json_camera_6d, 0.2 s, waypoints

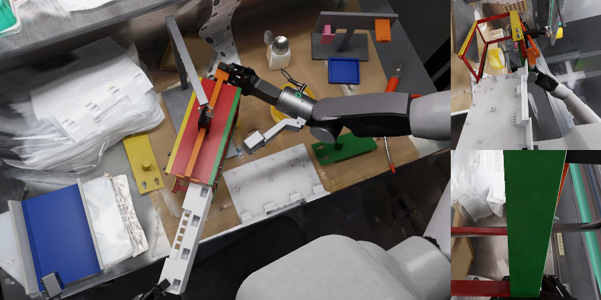R -2 -177 981, -87 -48 15, 2 -34 -94, 21. L -116 257 844, 77 -58 27, 19 -20 -96, 7. Camera 1077, 0 -27 -96
{"right": {"position": [-0.002, -0.177, 0.981], "rotation": [-0.498, 0.813, -0.303, 0.022, -0.337, -0.941], "gripper": 0.021}, "left": {"position": [-0.116, 0.257, 0.844], "rotation": [-0.610, -0.791, 0.047, 0.188, -0.203, -0.961], "gripper": 0.007}}

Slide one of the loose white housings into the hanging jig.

{"right": {"position": [-0.002, -0.177, 0.982], "rotation": [-0.498, 0.813, -0.303, 0.022, -0.337, -0.941], "gripper": 0.000}, "left": {"position": [-0.115, 0.251, 0.843], "rotation": [-0.610, -0.791, 0.057, 0.191, -0.217, -0.957], "gripper": 0.000}}
